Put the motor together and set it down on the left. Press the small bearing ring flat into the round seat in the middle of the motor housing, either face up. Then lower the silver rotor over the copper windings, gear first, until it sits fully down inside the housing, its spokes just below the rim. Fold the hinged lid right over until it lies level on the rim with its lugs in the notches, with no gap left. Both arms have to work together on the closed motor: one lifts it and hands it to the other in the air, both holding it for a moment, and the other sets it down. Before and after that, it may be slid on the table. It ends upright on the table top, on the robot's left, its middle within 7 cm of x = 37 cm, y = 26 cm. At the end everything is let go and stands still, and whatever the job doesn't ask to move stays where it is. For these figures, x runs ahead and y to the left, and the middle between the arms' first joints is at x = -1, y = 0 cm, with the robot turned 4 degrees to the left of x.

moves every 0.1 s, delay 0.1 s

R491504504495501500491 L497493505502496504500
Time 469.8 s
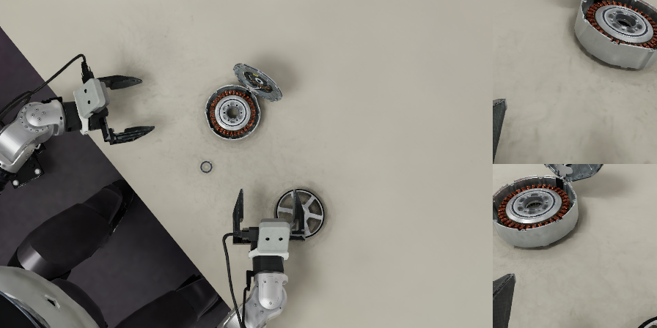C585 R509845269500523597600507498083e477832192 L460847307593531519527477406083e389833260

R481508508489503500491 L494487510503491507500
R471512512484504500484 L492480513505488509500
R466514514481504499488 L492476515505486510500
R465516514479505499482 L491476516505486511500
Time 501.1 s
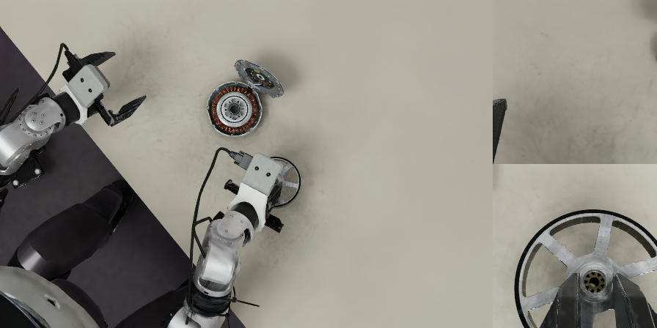C585 R510845275543571556587485452016e480824215 L454834317572549550558498418083e395830267

R489490524504501501490e496492515
R488493525504501501490e497492513
R481496531506499502490
R473496541507498504490
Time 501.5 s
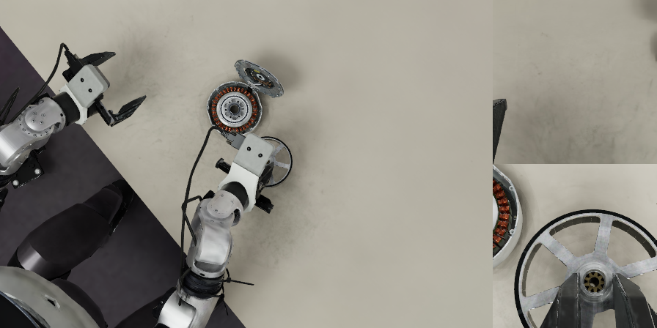C585 R506843283543569558585489449016e478821221 L454834317572549550558498418083e395830267

R483496528505499502490
R486497525505499501490
R487498524505500501490
R484497527505499501490
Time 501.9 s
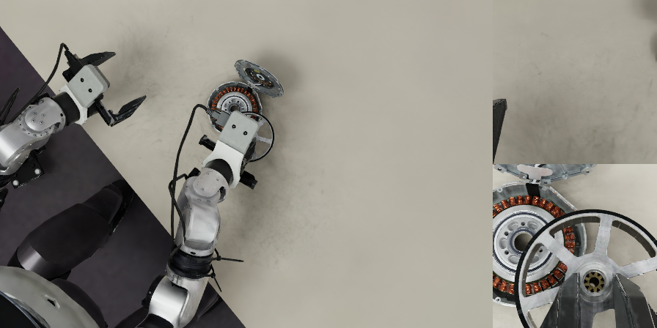C585 R500844293540568562586495449016e474819226 L454834317572549550558498418083e395830267

R487497523504499501490
R490497518504499500490
R492496514503499499490
R495497512503499499490
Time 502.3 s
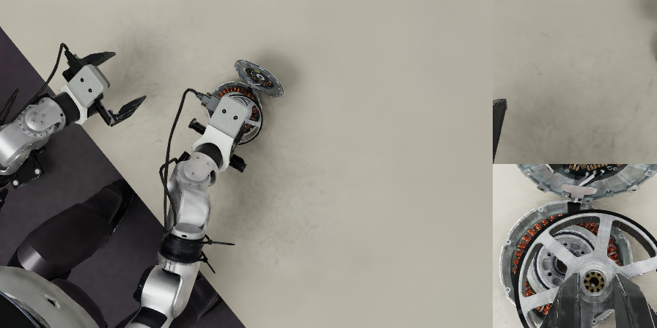C585 R496845299538567564586499449016e471817230 L454834317572549550558498418083e395830267

R497497512503499499490
R497498512503499499490
R496498512502498499490
R497498512502498499490
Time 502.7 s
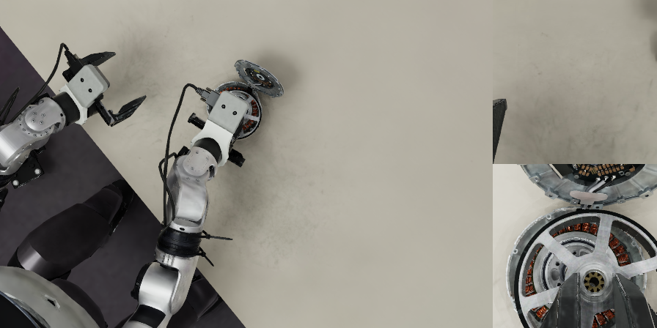C585 R496847302538566564586500449016e471816231 L454834317572549550558498418083e395830267

R497498511502498499490
R497497509502499498490
R497495507502499498490
R497493506502498498490
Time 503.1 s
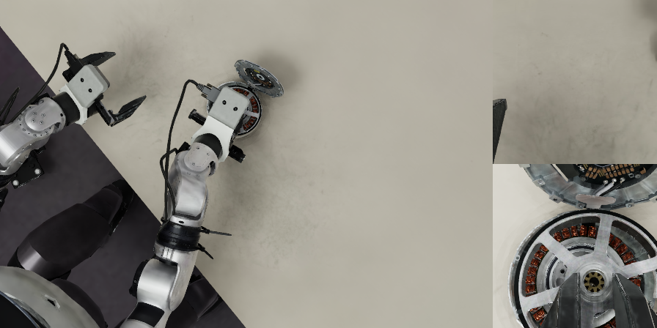C585 R496848303538566564586501449016e470814232 L454834317572549550558498418083e395830267

R497492505502498498490
R496492505502498498490
R497492505
R497495504
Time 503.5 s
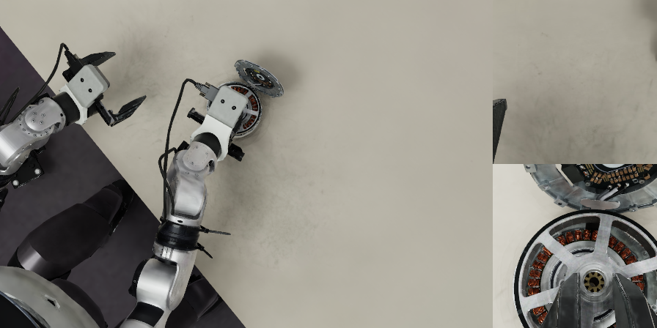C585 R495848304538565565586500449016e470814232 L454834317572549550558498418083e395830267

R498496503
R499497502
R500498501
hold
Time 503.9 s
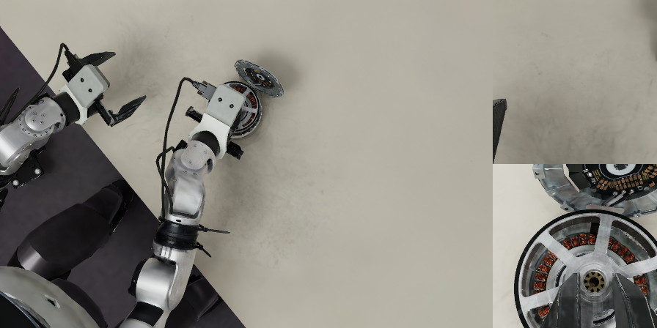C585 R495847305538565566587500450016e470814233 L454834317572549550558498418083e395830267

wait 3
R500503500
R500506500
R500507499
R500510498
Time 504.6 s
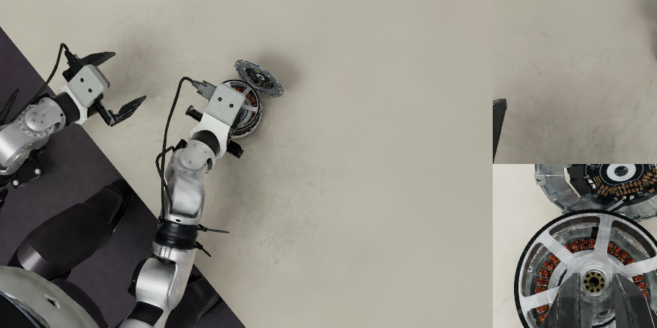C585 R495847305538564567587500450016e470814233 L454834317572549550558498418083e395830267

R500510498
R500509498
R499506498
R499504499
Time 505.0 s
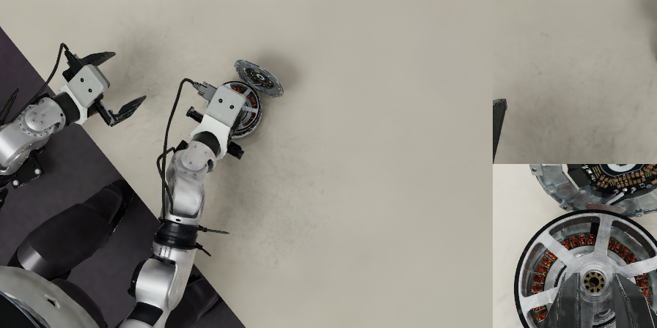C585 R495849305538564567587500450016e470814232 L454834317572549550558498418083e395830267

R499504499
R500503499
R500502499
R500502499
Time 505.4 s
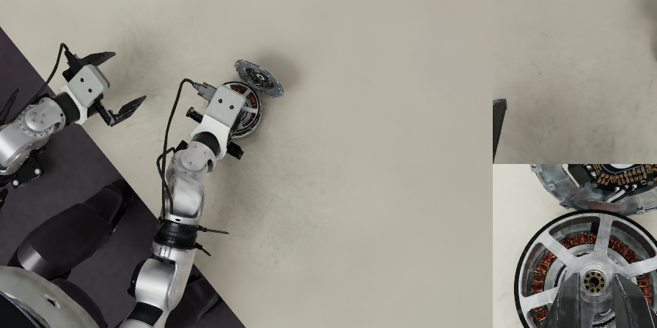C585 R495849305538564567587500450016e470815232 L454834317572549550558498418083e395830267

R500502499
R500502499
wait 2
R500505499
R500508499
R500509500
R500508501
R500506501
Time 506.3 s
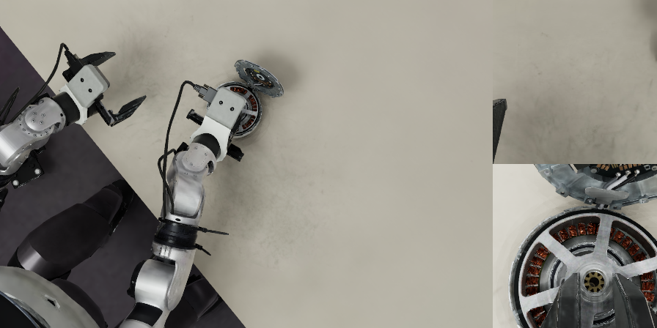C585 R495852304538565566587500450016e469815232 L454834317572549550558498418083e395830267

R500506501
R499508500500500500486
R500507500500500500486
R500504500500500500486
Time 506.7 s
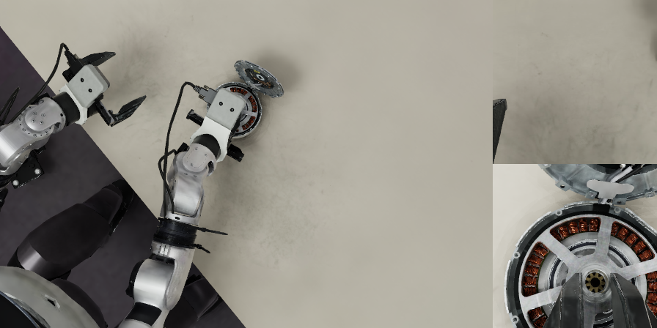C585 R495854305538564567587500450014e469815232 L454834317572549550558498418083e395830267

R499504499
R499504499
R499504498
R499504498
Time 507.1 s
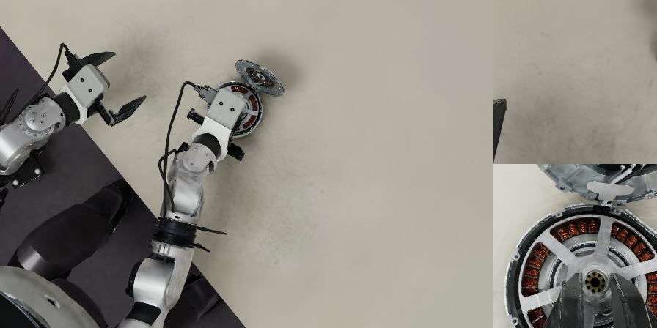C585 R495854305539563567587500450014e469815233 L454834317572549550558498418083e395830267

R498503498
R499503498
R499503498
R499503499
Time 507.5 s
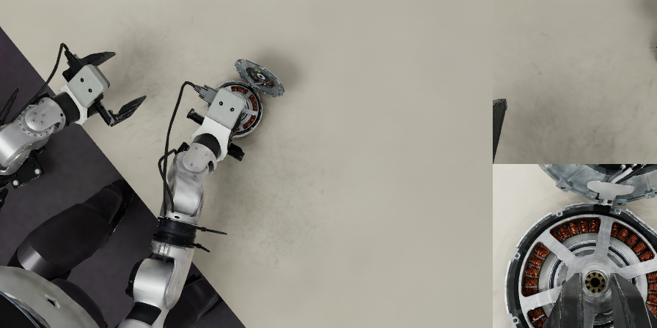C585 R495854305539563567587500450014e469815233 L454834317572549550558498418083e395830267

R499503499
R499503499
R499503499
R499503499
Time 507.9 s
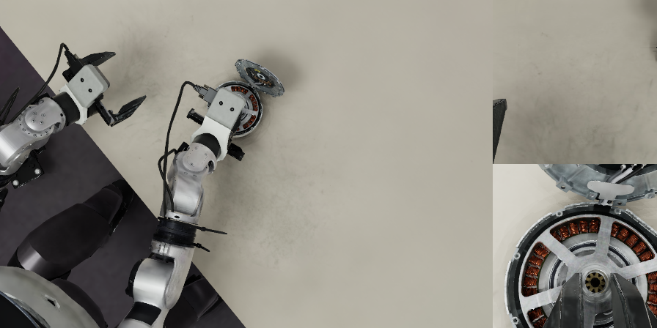C585 R495854305539563567587500450014e469815233 L454834317572549550558498418083e395830267

R499502499
R499502499
R499502499
R499502499
R500502499
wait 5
R500501499500500501514
R500501499500500501510
R500500500500501500507
R502499499
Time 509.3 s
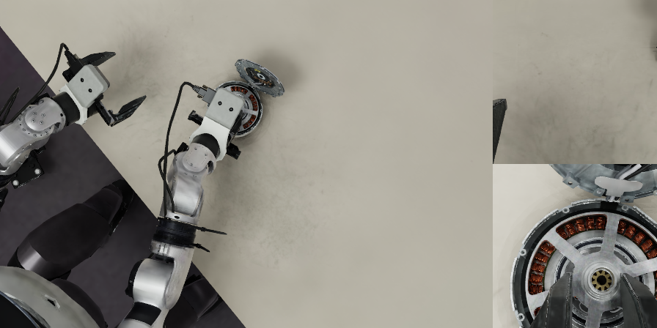C585 R494855305537564567587501451024e469815233 L454834317572549550558498418083e395830267

R503500499
R502499500
R502499500
hold
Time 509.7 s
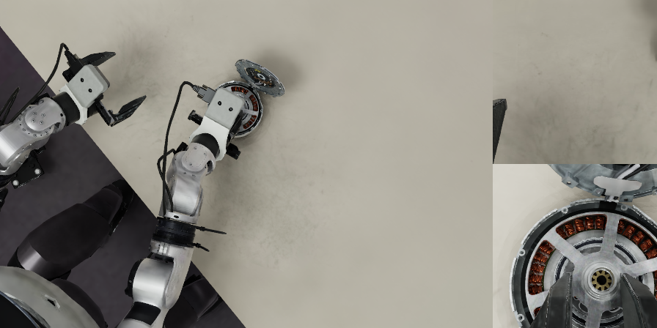C585 R494855305538564567587500451024e469815233 L454834317572549550558498418083e395830267

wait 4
R502499499
R503499499
R502499500500500500476
R500499502501499500476
R499499502501499500482
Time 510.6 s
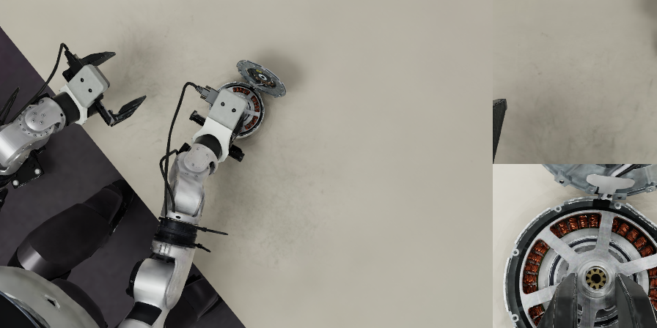C585 R496855304539565566586500450019e469815233 L454834317572549550558498418083e395830267

R498499502501499500482
R498499501501499500482
R492499495501497500490
R486499489501495500490
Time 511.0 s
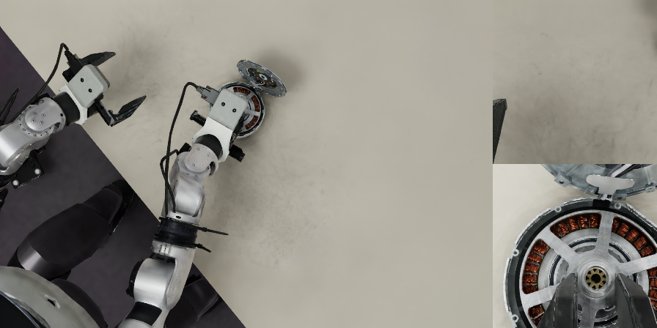C585 R496855304539564566586500449019e469816232 L454834317572549550558498418083e395830267

R480497485500494500490
R476498484499493500490
R475498484499492500484
R473498484500492501484
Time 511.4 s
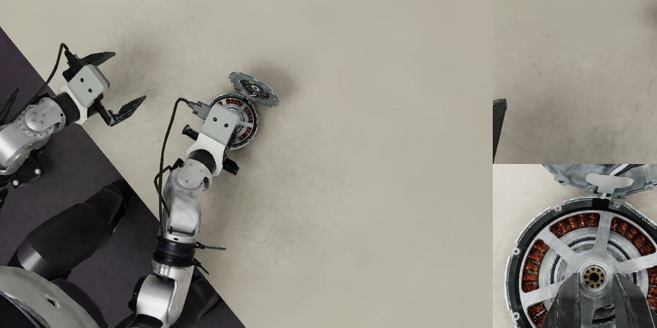C585 R492855298537563568588500452016e469824225 L454834317572549550558498418083e395830267

R473498484500492501484
R473498484500492501490
R474498484500492501490
R474498484501492501490
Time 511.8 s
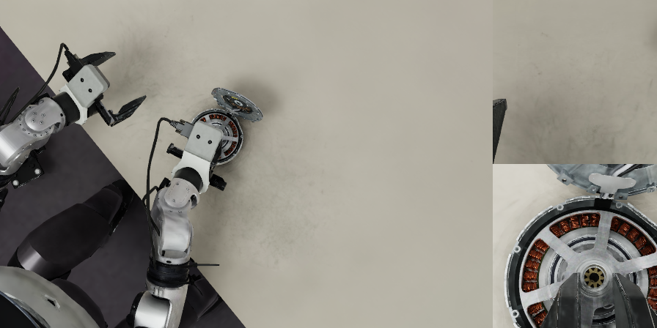C585 R486855291533564570591499458016e467830219 L454834317572549550558498418083e395830267

R480498490501494501490
R482498492500495501490
R483499492500495501486
R483498492501495502486
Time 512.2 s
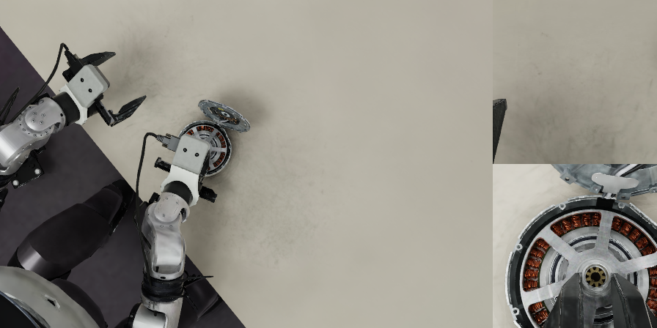C585 R481855287530564571593499463014e465833215 L454834317572549550558498418083e395830267

R485498494501495502486
R486499496501496501490
R487499496501496501490
R487499496501496501490
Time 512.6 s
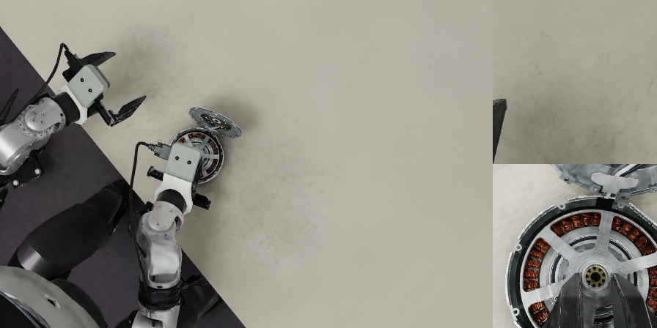C585 R478855284527564572594498466014e464834212 L454834317572549550558498418083e395830267

R487499495501496502490
R487499495501496502490
R489499497501497502490
R491500500
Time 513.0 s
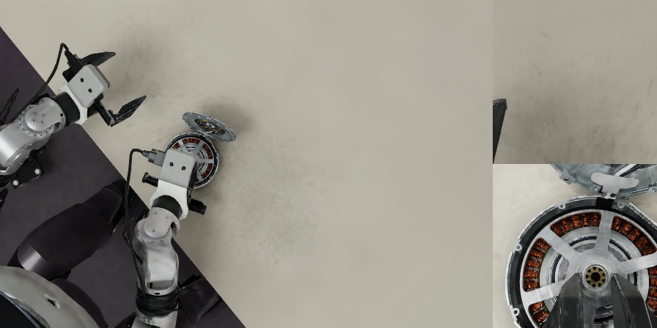C585 R476855282526564573595499468014e464835210 L454834317572549550558498418083e395830267

R493500501
R493500502
R493499502
R493500501
R494500501
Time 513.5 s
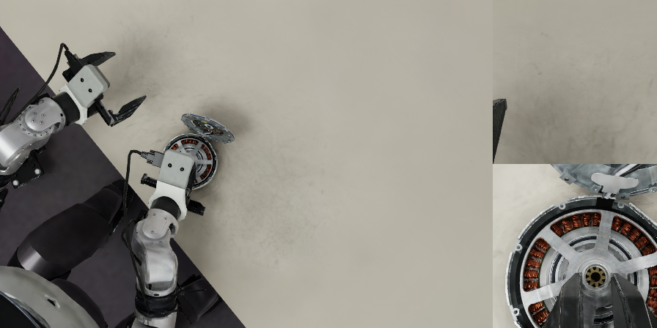C585 R475855281526564573595499468014e464835210 L454834317572549550558498418083e395830267

R495499501
R496500501
R498500501
hold
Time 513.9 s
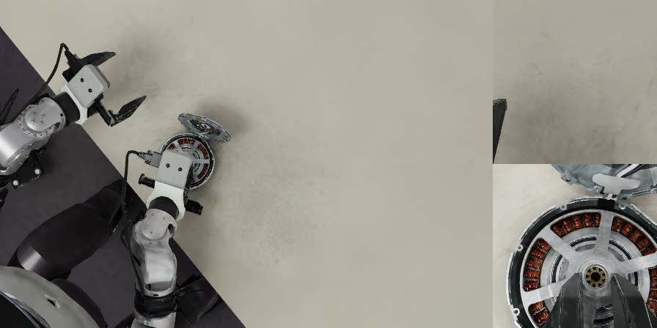C585 R474855282524564573595500469014e463835210 L454834317572549550558498418083e395830267

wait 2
R500500500500500500514
R500500500500500500510
R501500500500500500507
R504500499
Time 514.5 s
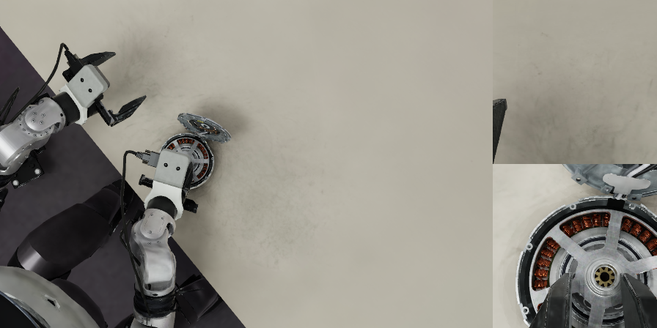C585 R473855282522564574596501471024e463835210 L454834317572549550558498418083e395830267

R504500499
R503500499
R503492499499499499500
R503484499499497499500
R505475497500495499500
R505467497503494500500
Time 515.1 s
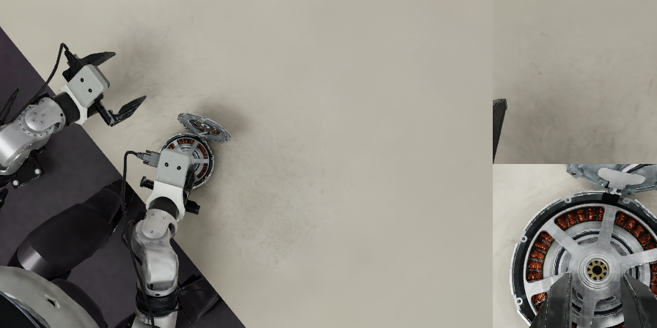C585 R474853281521566572596499473024e464835211 L454834317572549550558498418083e395830267

R508472484505493495508
R511478473507492490508
R507484479507494491505
R501483480508493490506 L502498492499502502484
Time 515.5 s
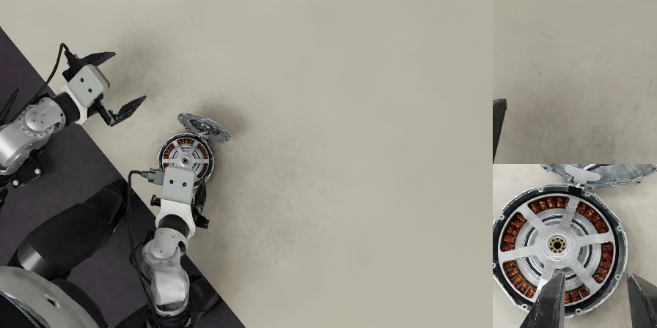C585 R478847273521564574598492480032e470834206 L454834317572549550558498418083e395830267

R503486475509493489505e524493455 L505496484498504504484
R505487478508494490500e525490458 L505495484498504504491
R500484481510493491506 L508494475497507505470
R500484480510493491506 L509494469496508507471
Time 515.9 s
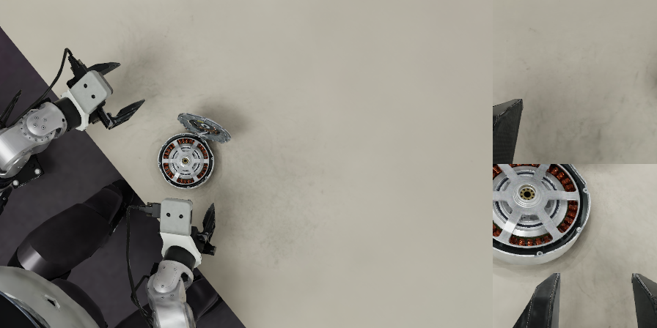C585 R481845263523558578597480487038e477832192 L455833313572552546555498417061e397829268

R505486479509495490500 L509494470496508506484
R505482486510495490505 L508496469495509506472
R506483487510496491505 L507497473495508505474
R507484487509496491500 L508497474495508504485
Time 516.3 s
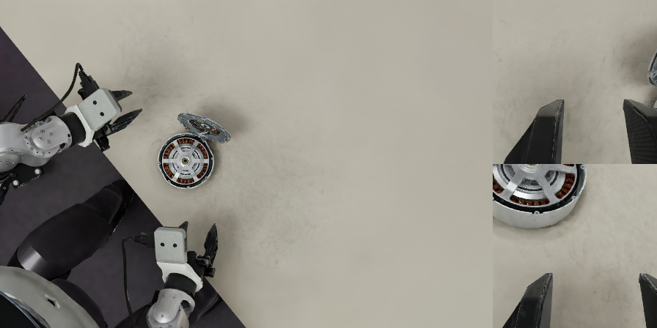C585 R482845254522552582595471492045e479826177 L457830304570559540549501413022e398825272

R505484491509497492500 L507498478495506503500
R506484496508498493500 L505499484496504503500
R506485497508498493500e503483487 L504499487497504502487e491488510
R506486497507498494500e504483488 L503499490497503502487e487487510
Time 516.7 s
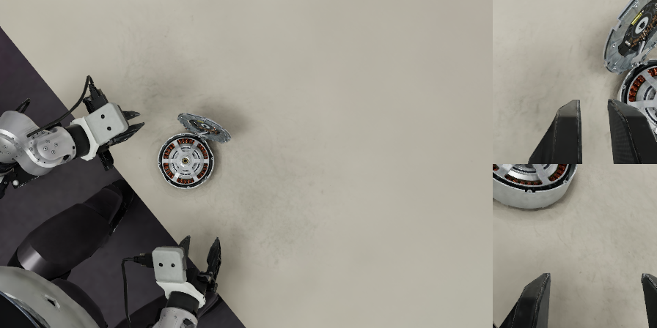C585 R483844249522547585594465495046e478820168 L459829298570563534543500410008e398822275

R505489496506499494500 L504498490498503501500
R504489496505499495500 L506497488497503500500
R505489495505499494500 L504497491498502500500
R505489498505499495500 L503496493e492487508
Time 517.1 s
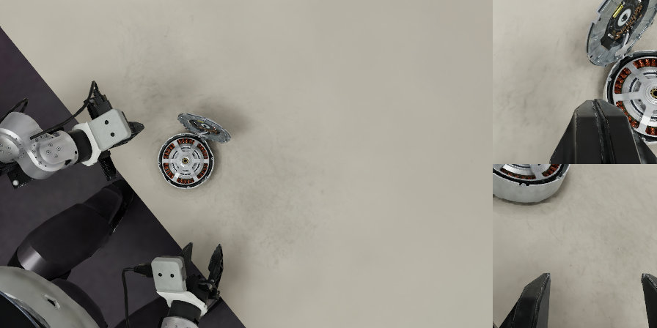C585 R484843246523545586592462495046e479816164 L460829295570565530541499409000e395819277

R505489501505499496500 L502497497e492489507
R505490503504499497500 L502498498
R504491502503500497500 L503498497
R503492502503500497500 L501497500
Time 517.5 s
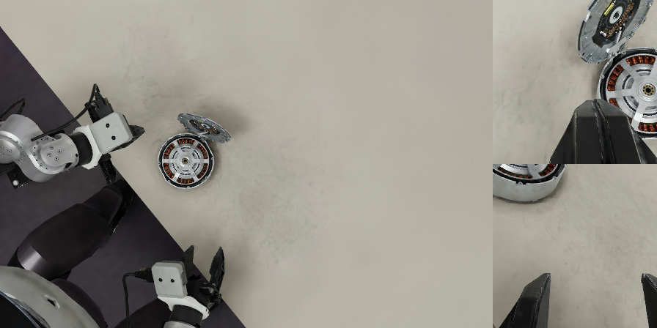C585 R484842246523543588592461496046e478814162 L461829294569566530540499408000e393816279

R503492502503500497500 L501497501
R502493502502500498500 L501498501
R501495501
R500498501
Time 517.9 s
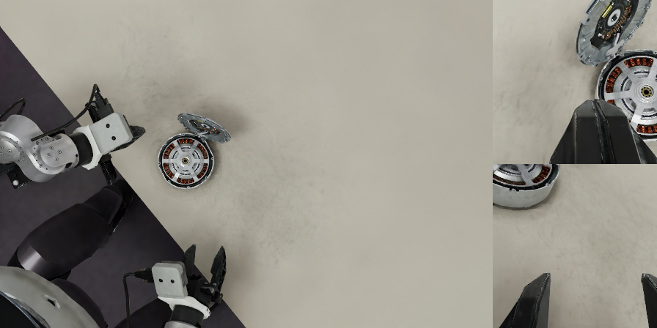C585 R485841246524540588591459495046e478814162 L461828293570565529540499408000e393816279

hold
hold
hold
hold
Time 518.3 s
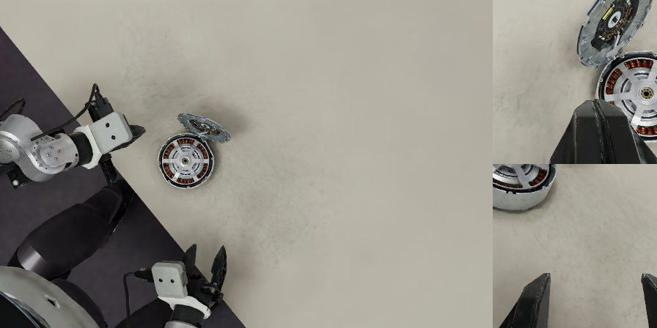C585 R485840246524540588591458494046e478814162 L461828294570565530540498408000e394816279

R495502499502496493505 L511498504500499501500
R491503499504492487505 L522497508499497502500
R491502499506490483505 L531498512499495504500
R491502499506490484500 L532502515499493505500
R492502499505491486500 L531502516499492505500
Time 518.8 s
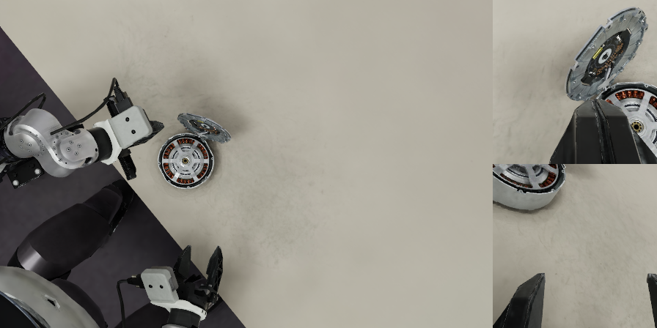C585 R483841246522533592585447499053e477813161 L470825296569565530542497409000e402813281

R491502499504491487500 L531504517499493505500
R491503499504491487500 L533504518499493505500
R491504498504491487500 L535504519499494505500
R493503498502494491500 L521505514499495504500
